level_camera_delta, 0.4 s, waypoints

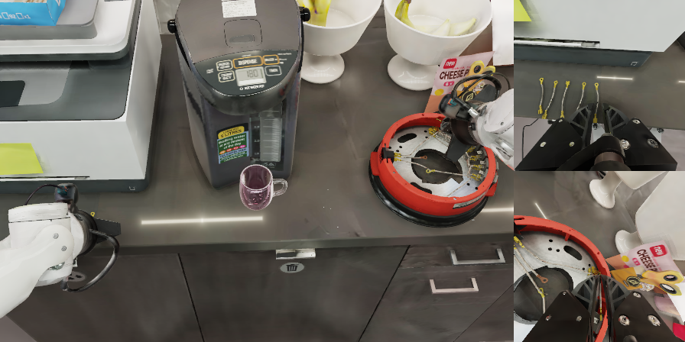R 369 782 658, -11 75 65, 49 -53 69, 0. L -308 836 447, -7 84 53, 99 0 12, 12. Camera 869, 0 82 57, 100 0 0

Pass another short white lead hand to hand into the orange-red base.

R503524505500500500499 L496517503499503499501
